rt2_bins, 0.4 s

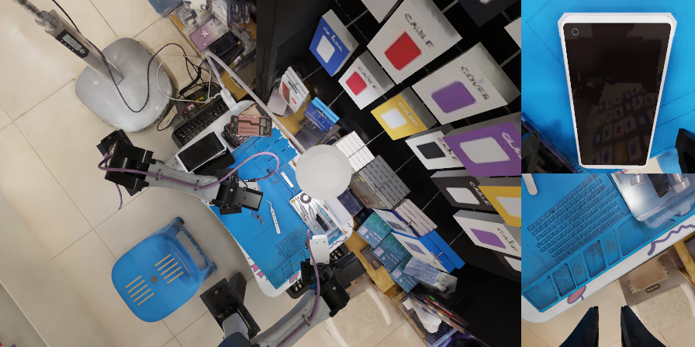R 315 -304 144, 4 7 -100, 86 -51 0, 14. L 225 23 57, -2 3 -100, -49 -87 -2, 88. Camera 306 -35 1195, 3 4 -100, 82 -58 0

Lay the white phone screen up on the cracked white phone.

0 128 128 128 128 128 128 217 128 127 128 127 128 127 0
